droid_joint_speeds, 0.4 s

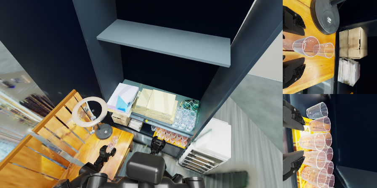R joints -12 -1 40 -50 -27 -25 -52, 500 -166 41, 84 -42 -35, -45 -90 0, 55. L joints 3 55 -46 -85 50 -15 11, 406 307 34, 81 -22 -55, -26 -97 0, 61. Camera -48 33 1397, 63 0 -78, 2 -100 2

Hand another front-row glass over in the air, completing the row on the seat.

[-0.11, 0.00, 0.07, 0.14, -0.11, -0.05, 0.03, 0.35, 0.00, 0.00, 0.00, 0.00, 0.00, 0.00, 0.00, 0.26]
